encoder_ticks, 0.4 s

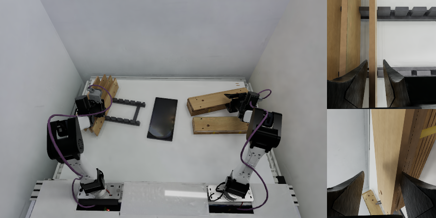R joints -19 114 60 24 -21 74, 508 -363 100, 87 11 -48, -47 -12 -88, 56. L joints 15 99 46 20 20 13, 436 369 89, 85 -13 -51, -15 -99 0, 25. Camera -178 -6 972, 57 2 -82, 2 -100 -1
1835,3348,2725,2321,1805,2895,56,2214,3170,2577,2271,2278,2196,25

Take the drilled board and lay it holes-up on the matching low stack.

1811,3283,2662,2293,1780,2802,92,2215,3170,2576,2275,2283,2198,0
